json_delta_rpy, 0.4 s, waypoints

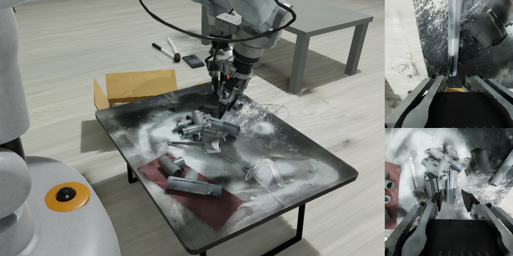R 545 32 324, -11 24 -96, 90 43 0, 43. L 660 220 276, 0 0 -100, -100 3 0, 22. Camera 28 -651 823, 44 72 -54, 85 -52 0

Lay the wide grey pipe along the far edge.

{"right": {"position": {"x": -7.0, "y": 11.5, "z": -44.0}, "rotation": {"roll": 0.0, "pitch": 0.1, "yaw": -0.2}, "grip": 0.48}, "left": {"position": {"x": -0.4, "y": -0.1, "z": 7.1}, "rotation": {"roll": 0.1, "pitch": 0.0, "yaw": 0.0}, "grip": 0.36}}
